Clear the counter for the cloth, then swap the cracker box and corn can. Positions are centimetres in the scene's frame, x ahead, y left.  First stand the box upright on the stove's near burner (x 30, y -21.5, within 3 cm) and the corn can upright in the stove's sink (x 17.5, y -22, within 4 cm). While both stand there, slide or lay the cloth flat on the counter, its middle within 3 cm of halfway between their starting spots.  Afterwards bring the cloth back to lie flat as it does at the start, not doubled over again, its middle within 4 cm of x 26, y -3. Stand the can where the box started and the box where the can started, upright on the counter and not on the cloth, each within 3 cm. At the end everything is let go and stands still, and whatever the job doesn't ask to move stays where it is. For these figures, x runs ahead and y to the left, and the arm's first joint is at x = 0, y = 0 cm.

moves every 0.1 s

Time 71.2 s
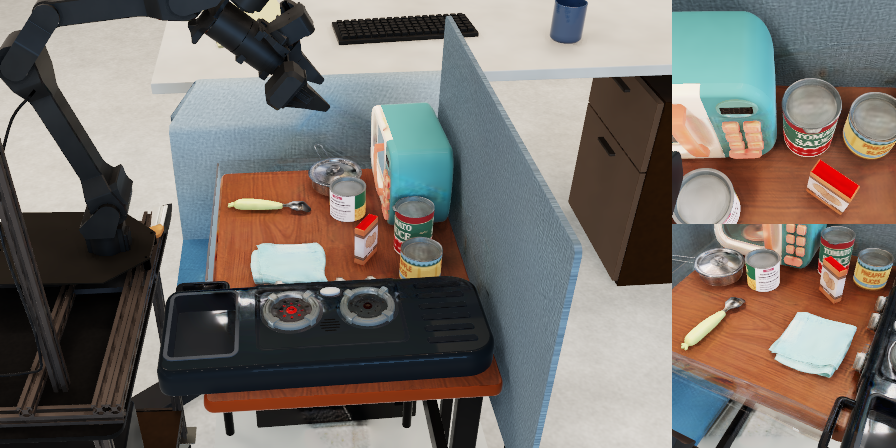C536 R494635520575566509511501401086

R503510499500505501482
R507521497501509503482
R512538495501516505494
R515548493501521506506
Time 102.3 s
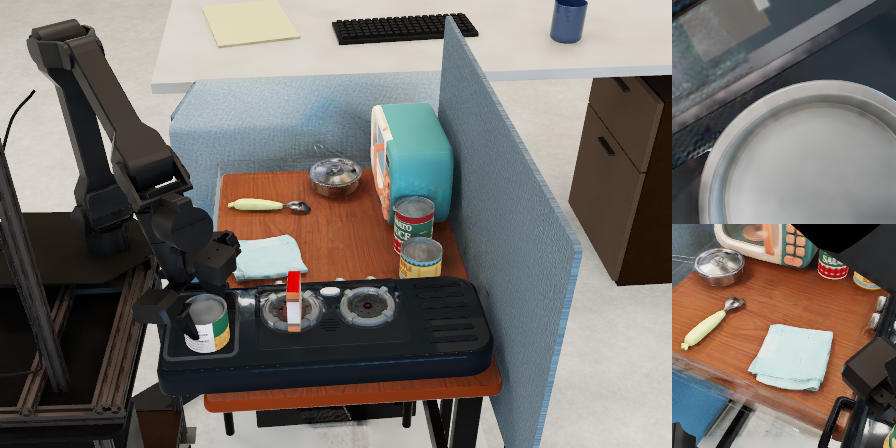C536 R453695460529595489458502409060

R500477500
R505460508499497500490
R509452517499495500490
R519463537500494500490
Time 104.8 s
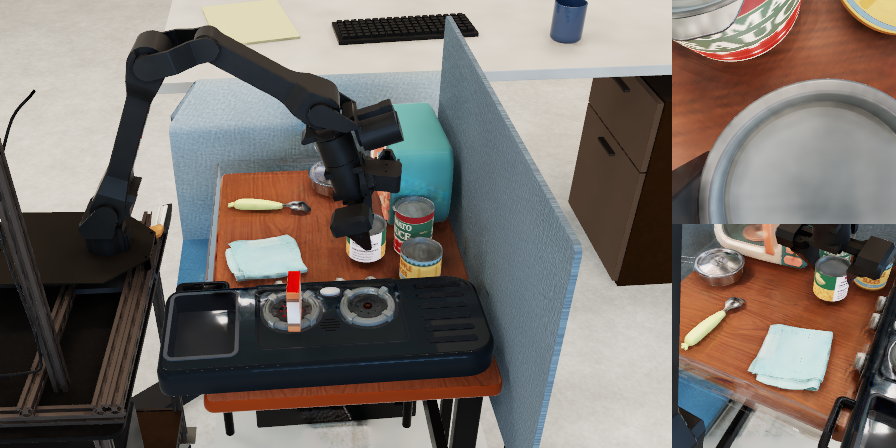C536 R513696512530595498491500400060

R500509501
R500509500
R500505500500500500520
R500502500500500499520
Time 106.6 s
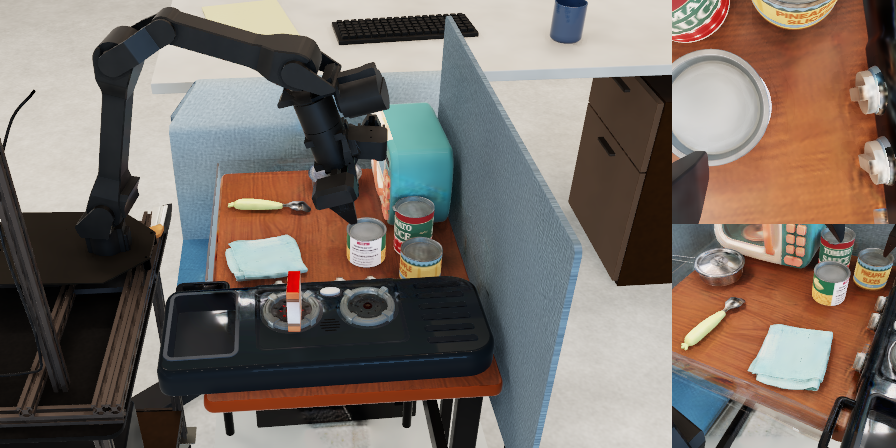C536 R504673497531595499495501400068

R469486448500497500500
R468490446
R468492447500497500500
R468492446
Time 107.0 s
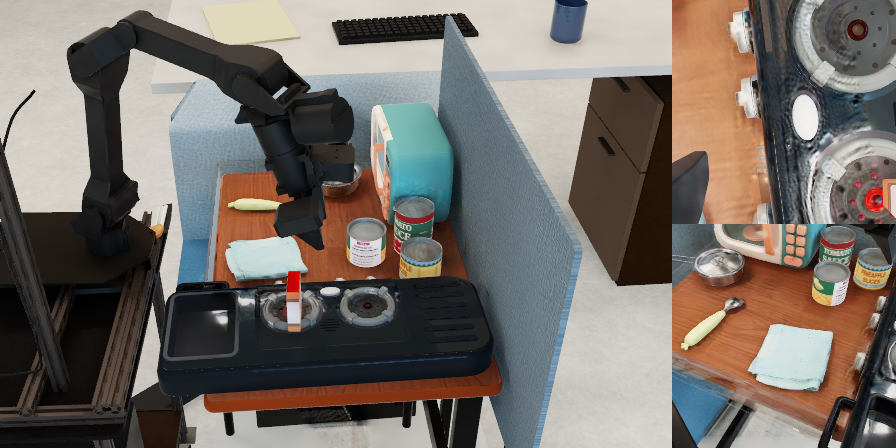C536 R492669476531595501498502400068

R471492452500498500500
R475493457
R482495470500498500500
R487497479
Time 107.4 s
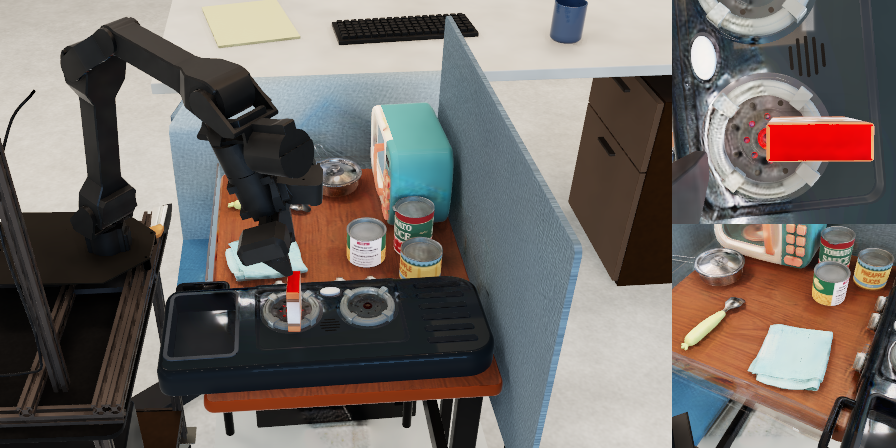C536 R483666460531595502500502400068

R494498490
R498500497
hold
hold
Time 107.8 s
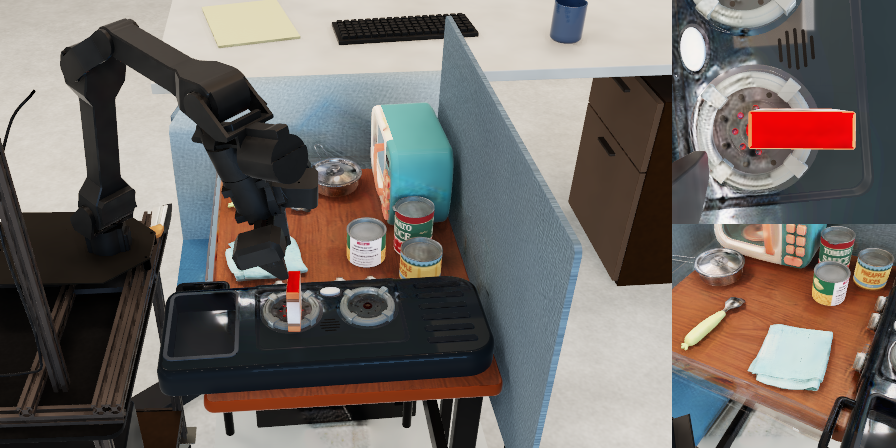C536 R482666459531595502501502400068

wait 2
R503507501
R505515502
R506524502
R507529501
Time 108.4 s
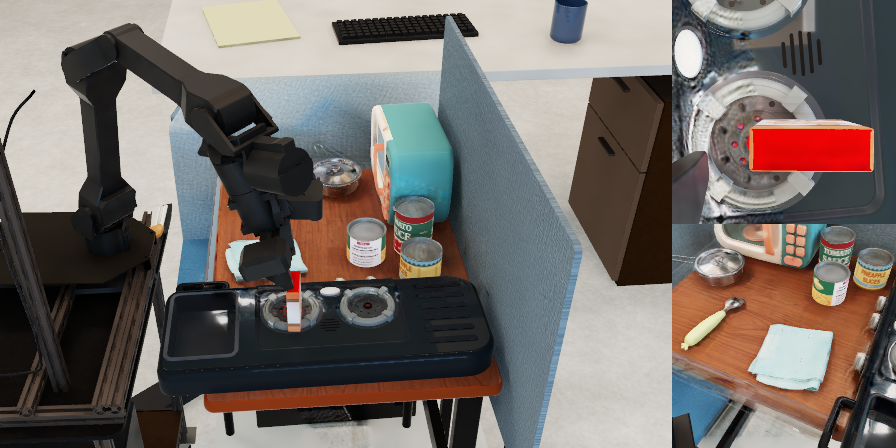C536 R484673459531595502501502400068

R506525500
R505520499
R503515500
R502513500
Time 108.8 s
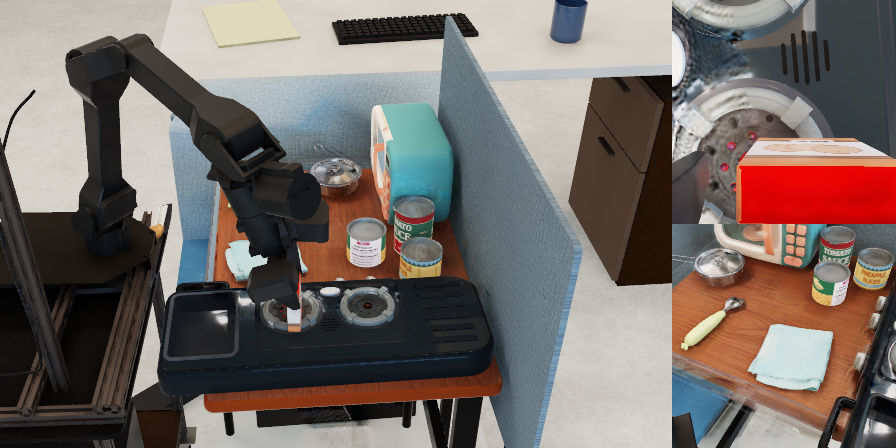C536 R485681460531595502501502400068

R501507500500500500466
R500503499500500500466
R500500500500500500481
R500500500500500500490
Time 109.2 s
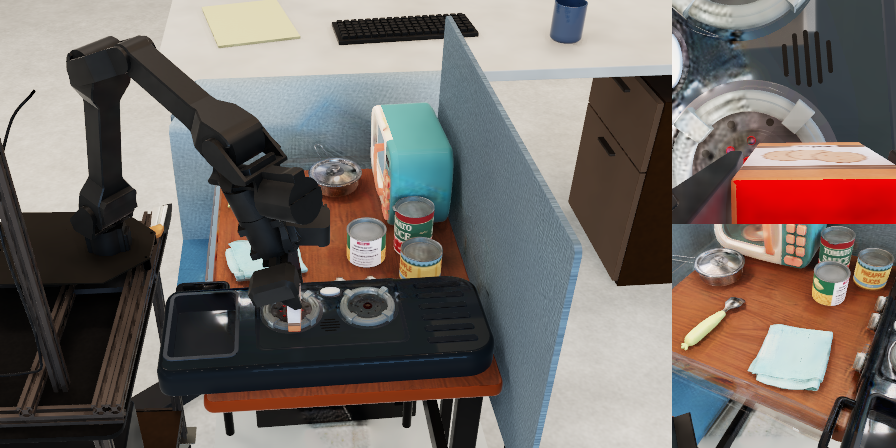C536 R485682460531595502501502400044

R500500500500500500490
R499500499500500500490
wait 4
R500488500
R500476501
R506473520
R510477540500498500490
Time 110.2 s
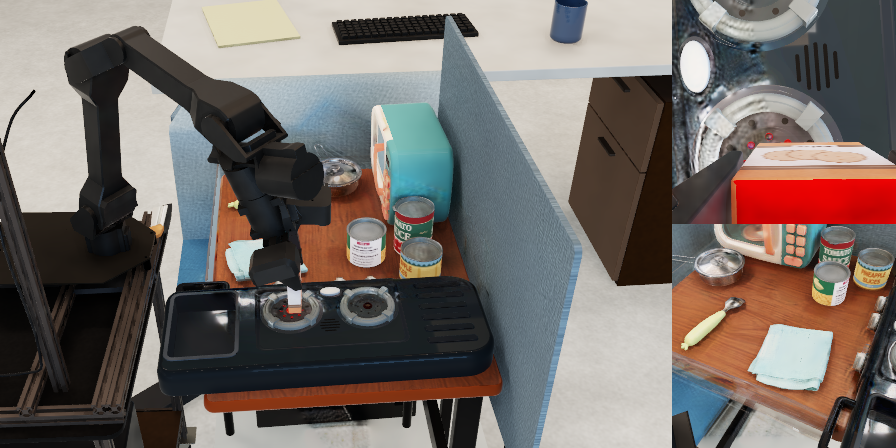C536 R487674464531595502502502400044

R513486557
R514492563
R514497567
R515498567500499500490
